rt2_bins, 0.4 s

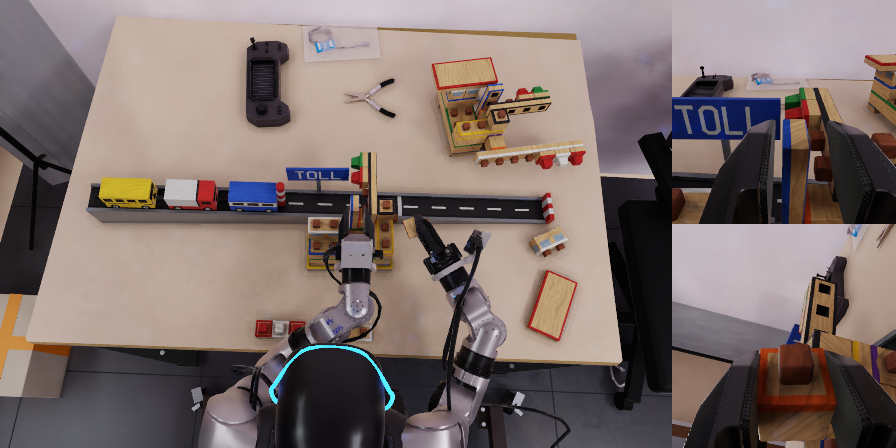R 361 -135 164, 84 54 8, 20 -16 -97, 31. L 369 -23 173, 100 4 2, 4 -100 0, 28. Camera 49 -6 985, 34 2 -94, 6 -100 0

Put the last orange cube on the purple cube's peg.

0 149 114 98 153 151 90 255 128 129 128 128 128 128 170
